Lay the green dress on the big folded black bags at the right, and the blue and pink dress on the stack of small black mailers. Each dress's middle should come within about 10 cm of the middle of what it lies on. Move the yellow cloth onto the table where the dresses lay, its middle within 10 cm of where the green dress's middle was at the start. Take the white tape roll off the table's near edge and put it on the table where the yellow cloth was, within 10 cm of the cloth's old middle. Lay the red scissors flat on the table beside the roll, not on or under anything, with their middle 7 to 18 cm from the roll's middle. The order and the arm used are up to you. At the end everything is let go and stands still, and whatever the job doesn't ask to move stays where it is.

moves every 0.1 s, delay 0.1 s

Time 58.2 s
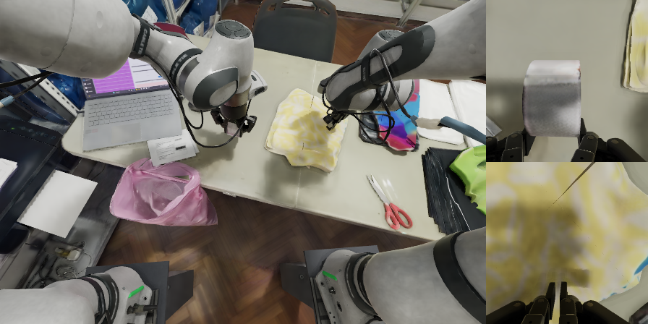C565 R591667365500600500586500551015e587517284 L501657353500600499596500472051e435523282

R505501496500500500529 L511517546
R504501496500500500520 L510518535
R503501496500500500510 L508522523
R501501497 L507521515
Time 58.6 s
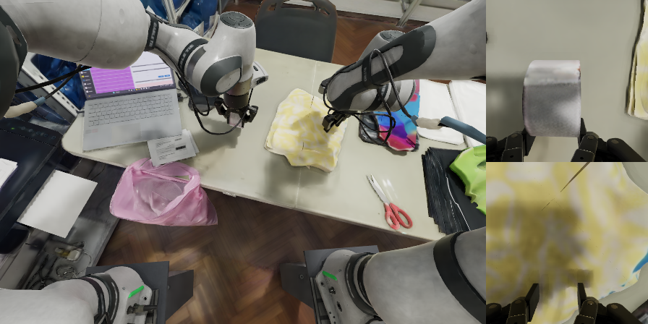C565 R592668365500600499586500551049e587517284 L503661364500600499596499472051e437530289

R500500498 L505519511
L505516510
L505513511503501500490
L505509512504501500490
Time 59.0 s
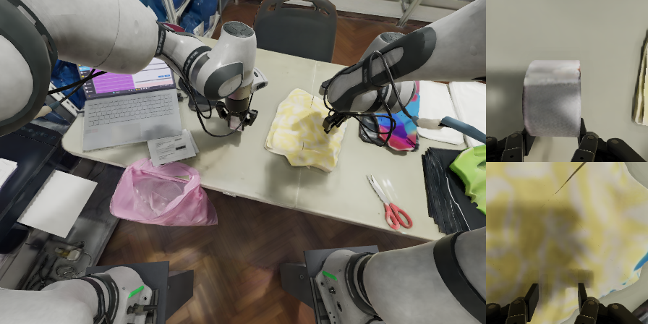C565 R592668364500600499586500551050e587517284 L503667364499600497596500471051e438534293

L506508512504500499490
L506508511504500499490
L506509511504500499490
L506508511504500500490
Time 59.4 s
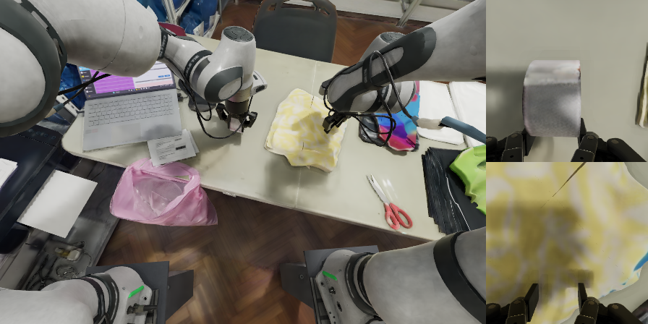C565 R592668364500600500586500551050e587517284 L503670364499600496596500471051e438535294

L506506511504500500490
L506504511504500500490
L506504510504500499530
L506504510504499499530
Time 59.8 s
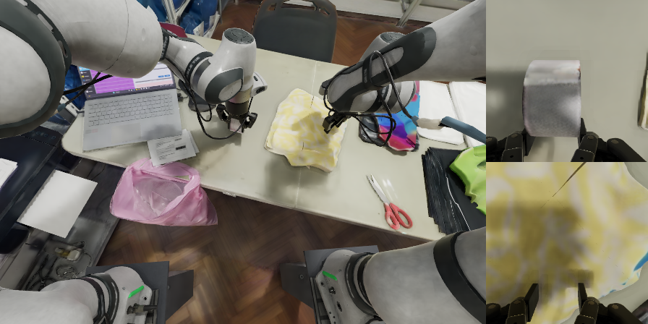C565 R592668364500600500586500551050e587517284 L503671364499600497595500470051e439536294

L506504510504499499530
L505504508503499499523
L504501506502499500514
L502499503501499500505
